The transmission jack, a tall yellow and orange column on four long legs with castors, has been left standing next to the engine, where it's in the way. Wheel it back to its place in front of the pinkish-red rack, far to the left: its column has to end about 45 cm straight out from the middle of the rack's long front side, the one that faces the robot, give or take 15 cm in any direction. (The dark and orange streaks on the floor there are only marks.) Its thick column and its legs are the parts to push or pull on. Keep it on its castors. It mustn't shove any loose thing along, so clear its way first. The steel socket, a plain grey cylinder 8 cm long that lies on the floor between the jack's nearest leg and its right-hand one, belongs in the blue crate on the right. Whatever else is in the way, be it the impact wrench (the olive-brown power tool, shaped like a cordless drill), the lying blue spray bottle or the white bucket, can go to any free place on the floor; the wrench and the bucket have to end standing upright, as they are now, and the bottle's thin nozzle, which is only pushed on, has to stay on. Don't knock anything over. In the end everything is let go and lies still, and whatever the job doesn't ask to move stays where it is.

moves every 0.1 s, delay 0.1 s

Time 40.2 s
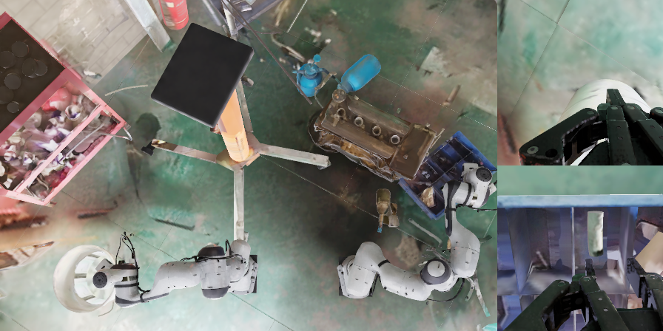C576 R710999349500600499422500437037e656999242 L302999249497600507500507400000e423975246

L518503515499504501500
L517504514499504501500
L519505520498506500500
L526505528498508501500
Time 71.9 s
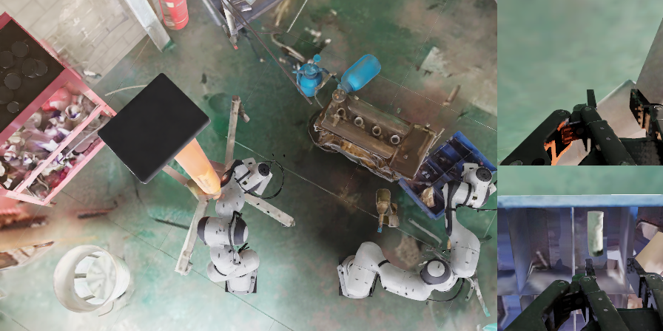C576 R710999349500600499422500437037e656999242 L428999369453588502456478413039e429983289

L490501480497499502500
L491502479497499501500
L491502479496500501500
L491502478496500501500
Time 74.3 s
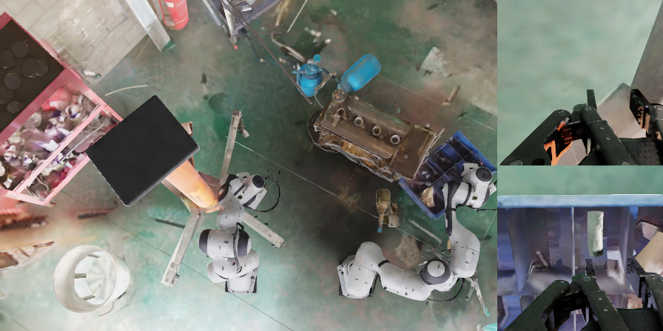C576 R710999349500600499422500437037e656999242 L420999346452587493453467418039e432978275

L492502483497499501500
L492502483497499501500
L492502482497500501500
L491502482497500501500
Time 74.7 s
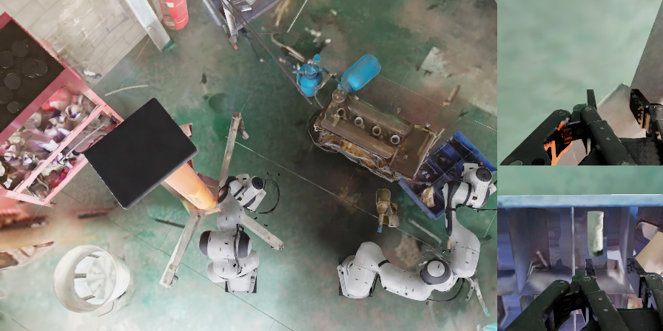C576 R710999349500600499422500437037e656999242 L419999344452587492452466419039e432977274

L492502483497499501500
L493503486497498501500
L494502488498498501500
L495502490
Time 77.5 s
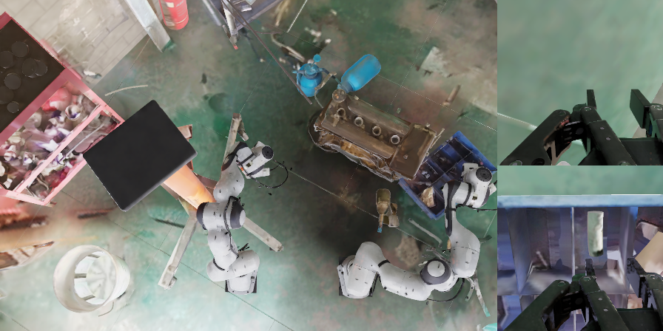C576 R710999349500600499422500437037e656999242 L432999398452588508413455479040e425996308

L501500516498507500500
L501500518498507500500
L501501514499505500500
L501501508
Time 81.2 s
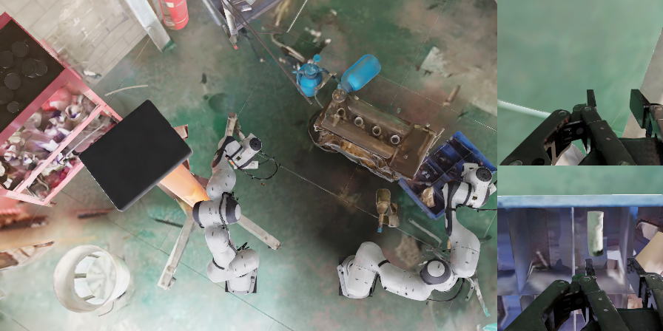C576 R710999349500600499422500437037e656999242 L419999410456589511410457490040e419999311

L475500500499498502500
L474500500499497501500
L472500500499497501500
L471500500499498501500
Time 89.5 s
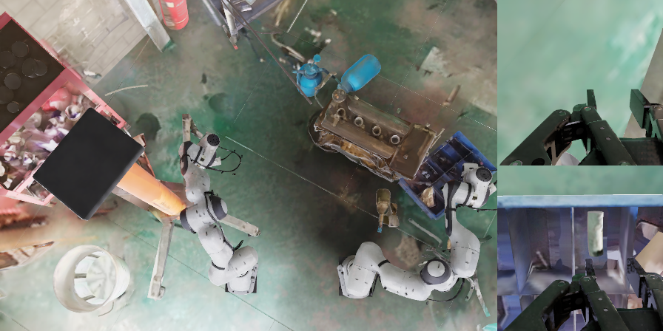C576 R710999349500600499422500437037e656999242 L364999408454589500415456471040e404999310

L480500494
L479500494
L478500493498498501500
L478500494498498502500
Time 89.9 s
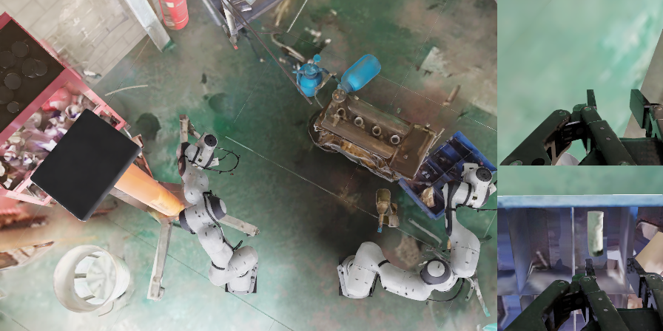C576 R710999349500600499422500437037e656999242 L361999407454589500415456470040e402999309

L478500494498498502500
L479500494
L480500494499498501500
L480500494
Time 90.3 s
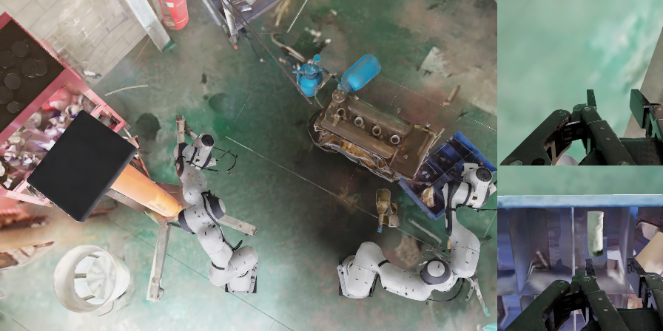C576 R710999349500600499422500437037e656999242 L357999406453588499416455469040e401999309

L479500493
L479500493499498501500
L479500493
L479501492
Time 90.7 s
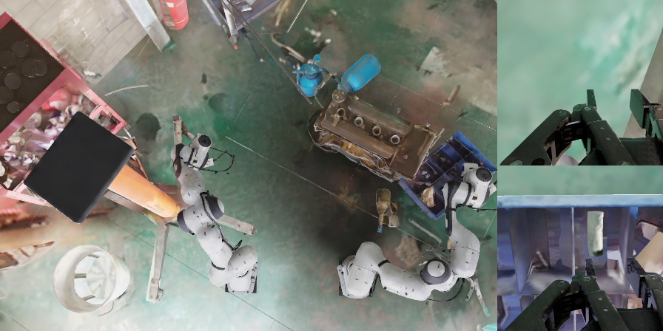C576 R710999349500600499422500437037e656999242 L353999405454589498417456467040e400999309

L479501492498498501500
L479501493
L479500493
L480500493499498501500
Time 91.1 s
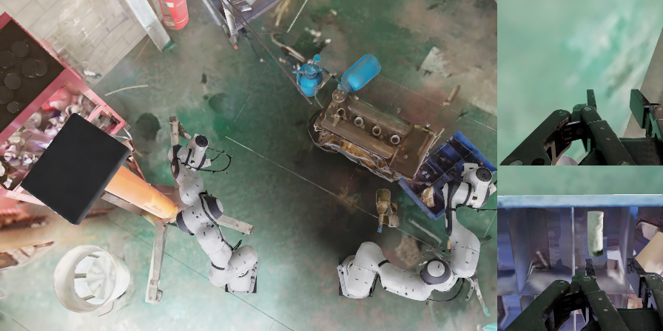C576 R710999349500600499422500437037e656999242 L349999404453588497417455467040e399999309

L480500493
L480500493
L480500493499498501500
L479500493
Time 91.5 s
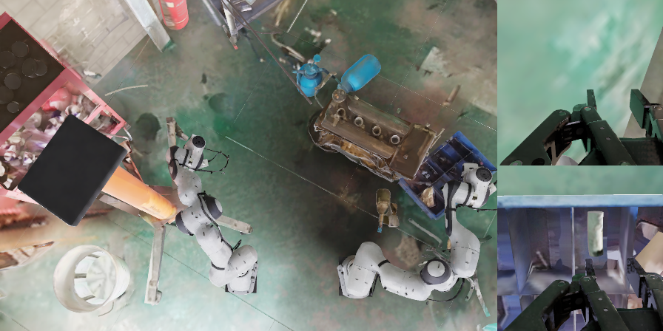C576 R710999349500600499422500437037e656999242 L345999403453588497418455465040e398999308

L479501492
L479501492499498501500
L479500492
L480500492498498500500
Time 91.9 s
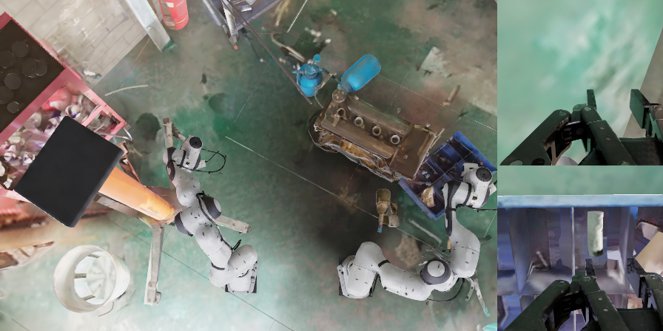C576 R710999349500600499422500437037e656999242 L341999402453588496418455463040e397999308

L480500492
L480501492498498501500
L480501492
L480501492499498501500
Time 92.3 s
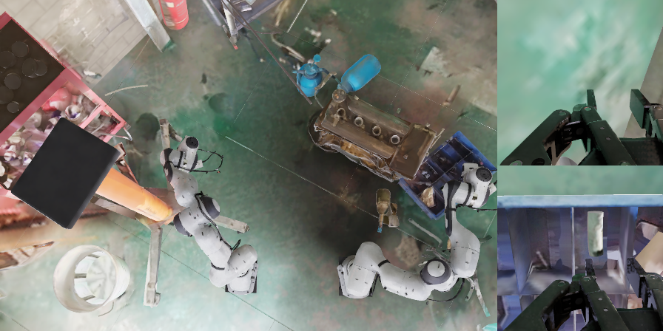C576 R710999349500600499422500437037e656999242 L337999401454589495419456463040e395999308

L480500492
L480500492499498501500
L480500491
L480500491
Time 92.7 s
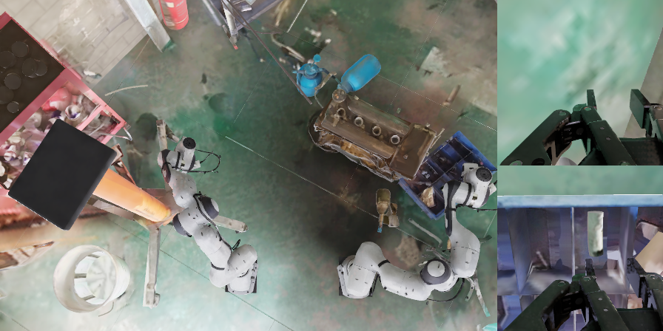C576 R710999349500600499422500437037e656999242 L334999400454589495419456461040e394999307

L480500491498498501500
L480500491
L481500492
L483500492499498500500
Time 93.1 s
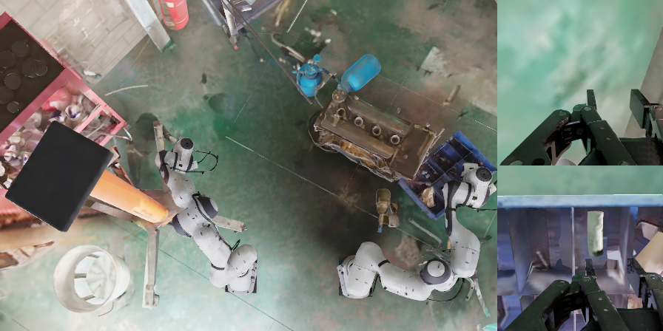C576 R710999349500600499422500437037e656999242 L330999398454588494420455461040e393999307

L484500493
L484500493
L484501493
L486501494
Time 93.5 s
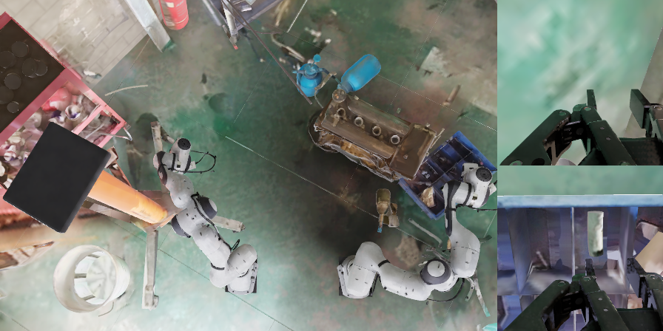C576 R710999349500600499422500437037e656999242 L328999398454589493420456460040e392999307

L488501494
L490501495
L491501495
L491501495
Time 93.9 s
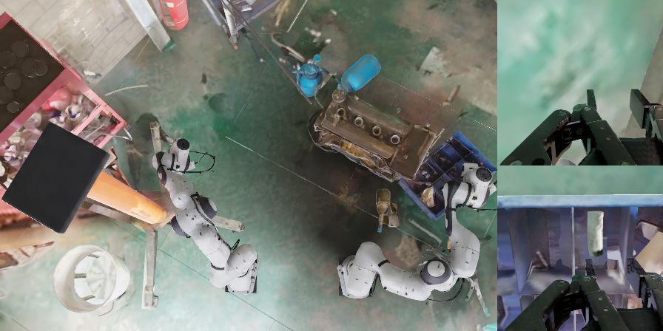C576 R710999349500600499422500437037e656999242 L327999397454589493420456460040e393999307

L491501495
L491501495
L491501495
L500501497
L509501498
L521497500499499501540
L530491505500499501540
L527481504499499501540
L521476501499500500535
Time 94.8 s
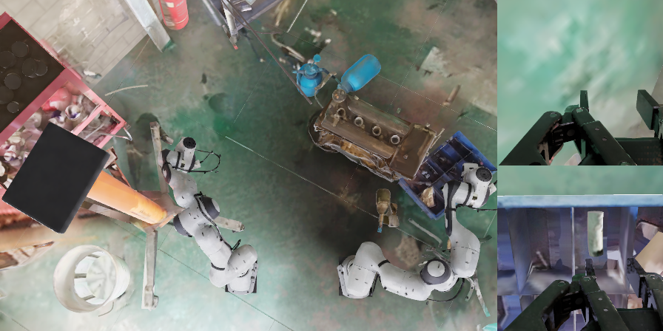C576 R710999349500600499422500437037e656999242 L337999399453588492421454459061e397999306

L517473501500500499526
L518474501500500499517
L519475501499500499508
L519475502
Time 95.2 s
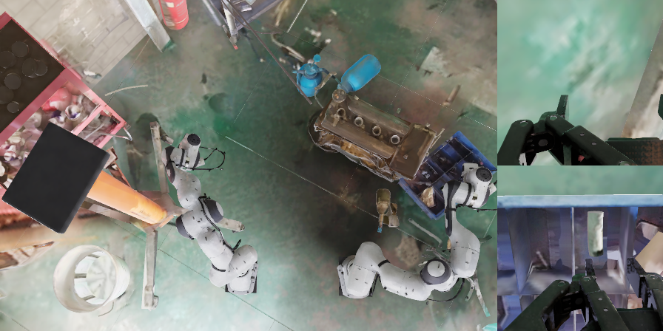C576 R710999349500600499422500437037e656999242 L344999400453588493421454459087e401998303

L516477501
L514481500
L508492499
L503499500
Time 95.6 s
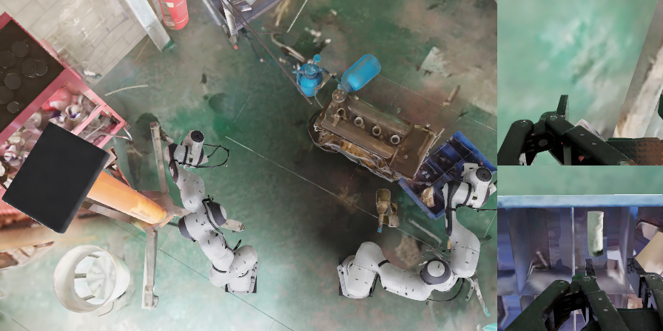C576 R710999349500600499422500437037e656999242 L349999400453588493421454459087e405995301

L500503500
hold
hold
hold
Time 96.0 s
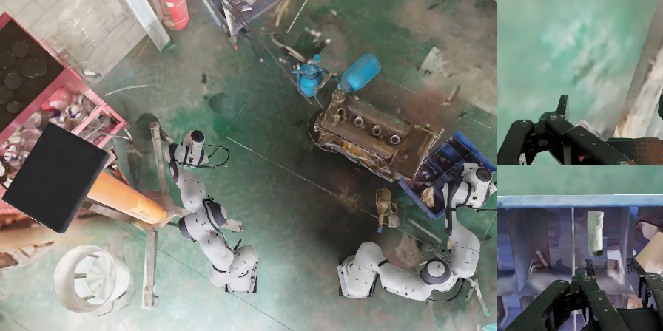C576 R710999349500600499422500437037e656999242 L349999400453588492421454459087e405995301

hold
hold
hold
hold
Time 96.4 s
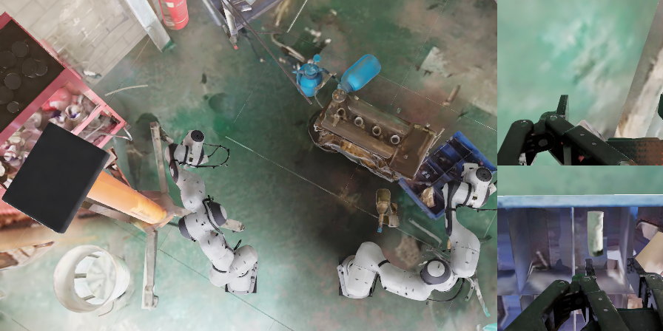C576 R710999349500600499422500437037e656999242 L349999400454588492421455459087e405995301

hold
hold
hold
hold
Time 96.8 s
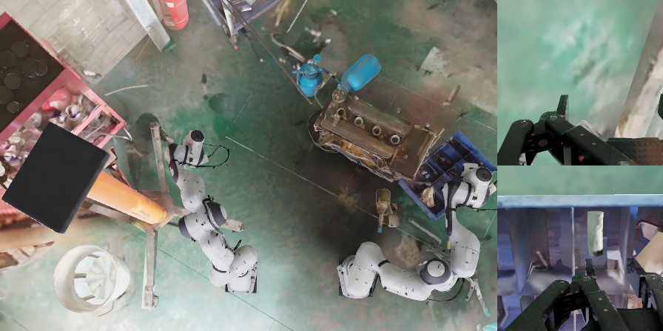C576 R710999349500600499422500437037e656999242 L349999400454588492421455459087e405995301

hold
hold
hold
hold
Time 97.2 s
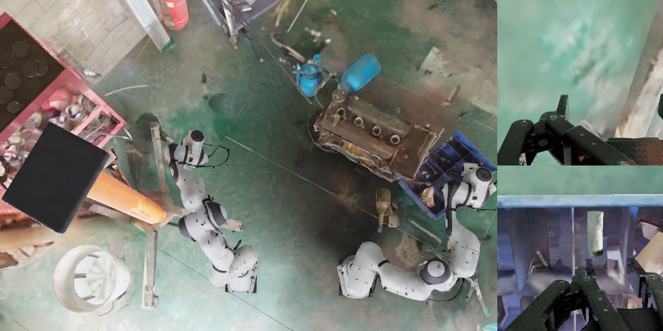C576 R710999349500600499422500437037e656999242 L349999400454588492421455459087e405995301

hold
hold
hold
hold
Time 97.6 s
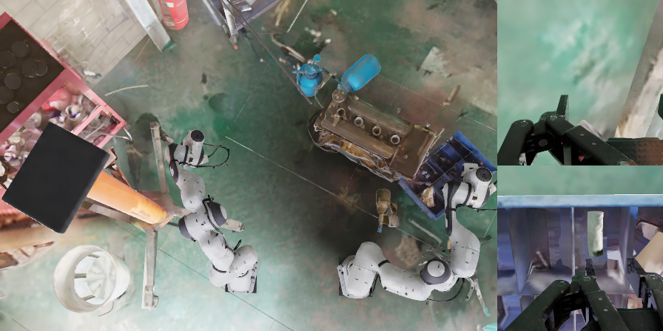C576 R710999349500600499422500437037e656999242 L349999400454588492421455459087e405995301

done
